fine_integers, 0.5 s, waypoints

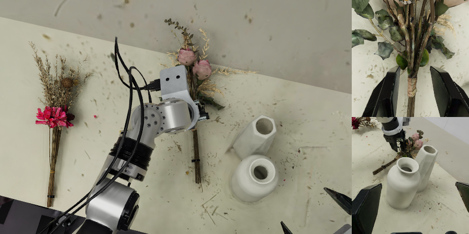R 249 -183 185, 65 68 -35, 76 -61 21, 82. L 413 36 40, 40 -13 -91, 35 -90 28, 31. Camera 137 -1 844, 30 8 -95, 24 -97 0
24938,-18333,18538,-20338,-11636,-15606,8180,41271,3586,3966,28132,5977,5573,3096

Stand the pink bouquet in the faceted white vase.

24940,-18340,18532,-20335,-11643,-15602,8180,41428,3533,3375,28127,5976,5513,2430
